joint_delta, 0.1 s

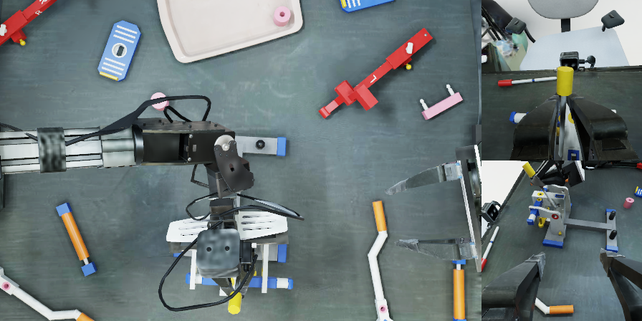R joints 7 -58 74 14 5 -13, -45 -209 185, -16 91 -39, 99 17 -1, 58. L joints 7 27 3 -69 77 121, -146 0 148, -91 -10 -41, -8 99 -7, 4. Camera 3 6 871, 3 -2 -100, 0 -100 2

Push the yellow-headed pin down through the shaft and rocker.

R500500500500500500501 L507493492482532497498
